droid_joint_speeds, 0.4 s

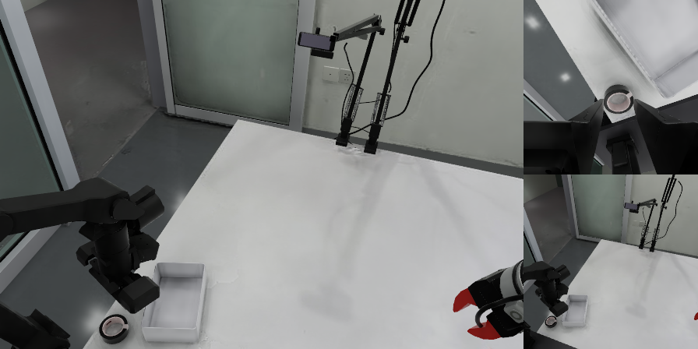R joints -14 77 47 -67 1 9, 165 -43 74, -12 1 -99, -38 -93 4, 36. Camera -195 -447 809, 72 25 -65, 35 -94 3

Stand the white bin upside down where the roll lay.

[0.10, 0.42, 0.47, -0.26, 0.10, -0.51, 0.54]
